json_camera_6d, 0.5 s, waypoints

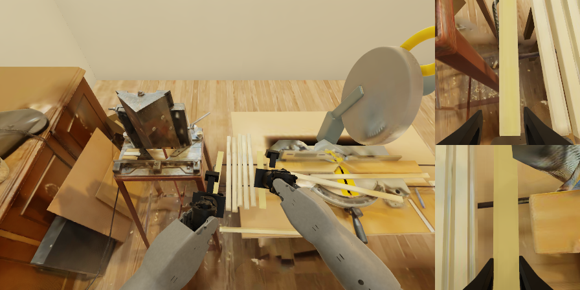R 172 125 835, -9 5 99, 99 14 9, 24. L -23 186 750, 7 1 100, 99 13 -7, 39. Base. Head 0 56. Camera 823, 1 -58 -81
{"right": {"position": [0.172, 0.125, 0.835], "rotation": [0.138, -0.988, 0.067, 0.986, 0.143, 0.085], "gripper": 0.024}, "left": {"position": [-0.023, 0.186, 0.750], "rotation": [0.134, -0.991, 0.004, 0.989, 0.133, -0.068], "gripper": 0.039}, "base": [0.000, 0.000, 0.000], "head": [0.000, 0.974]}

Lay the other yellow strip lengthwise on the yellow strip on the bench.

{"right": {"position": [0.170, 0.136, 0.807], "rotation": [0.024, -0.997, 0.071, 0.984, 0.036, 0.177], "gripper": 0.000}, "left": {"position": [-0.011, 0.161, 0.789], "rotation": [0.116, -0.993, -0.009, 0.991, 0.116, -0.070], "gripper": 0.040}, "base": [0.000, 0.000, 0.000], "head": [0.000, 0.973]}
